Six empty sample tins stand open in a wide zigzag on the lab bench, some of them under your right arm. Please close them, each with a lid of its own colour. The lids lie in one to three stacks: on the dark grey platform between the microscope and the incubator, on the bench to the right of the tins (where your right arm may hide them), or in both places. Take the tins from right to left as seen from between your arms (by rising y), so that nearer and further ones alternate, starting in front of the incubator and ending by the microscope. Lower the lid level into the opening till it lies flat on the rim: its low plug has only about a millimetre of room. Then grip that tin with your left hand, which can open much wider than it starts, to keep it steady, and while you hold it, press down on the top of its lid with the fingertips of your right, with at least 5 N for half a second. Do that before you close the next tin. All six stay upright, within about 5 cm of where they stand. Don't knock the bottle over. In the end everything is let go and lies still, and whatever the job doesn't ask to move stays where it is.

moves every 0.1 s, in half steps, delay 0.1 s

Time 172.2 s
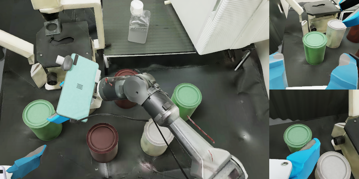C561 R451670329422561513515498599093 L429679298505551586600500494094

R503510499 L504498500
R503510499 L504500500
R503508499
R503506499
hold
hold
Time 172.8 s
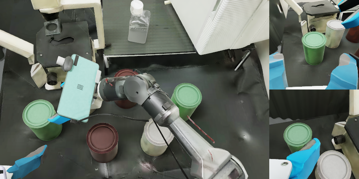C561 R451671329422562513515499599093 L429678298506551586600500493094

hold
hold
hold
hold
hold
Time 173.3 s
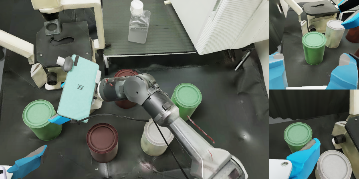C561 R451672329423562512515499599093 L429678298506551586600500493094

hold
hold
hold
hold
hold
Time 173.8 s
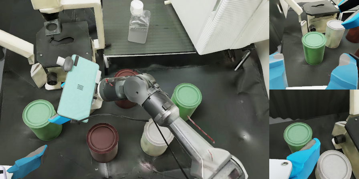C561 R451672329423562512515499599093 L429678298506551586600500493094

hold
hold
hold
hold
hold
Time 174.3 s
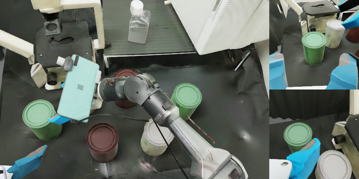C561 R451672329423562512515499599093 L429678298506551586600500493094

done
